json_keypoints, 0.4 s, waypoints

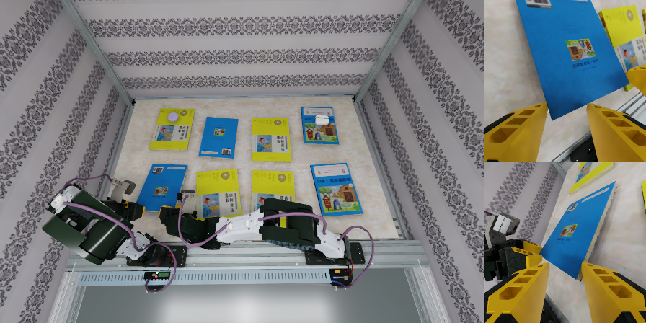R 147 261 77, 60 68 -41, 27 -67 -69, 45. L 154 390 63, 30 -46 -84, -34 -87 35, 52. Camera -102 2 848, 49 1 -87, -1 -100 -1
{"right": {"points": [73.9, 179.8, 126.3, 137.6, 283.0, 98.9, 155.4, 239.9, 54.2]}, "left": {"points": [117.6, 445.2, 163.4, 141.5, 358.8, 75.8, 166.2, 421.7, 50.3]}}

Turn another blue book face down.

{"right": {"points": [85.0, 211.0, 122.1, 142.2, 308.3, 72.3, 150.1, 266.8, 33.4]}, "left": {"points": [122.7, 424.1, 134.6, 133.8, 333.5, 51.5, 146.9, 381.2, 21.4]}}
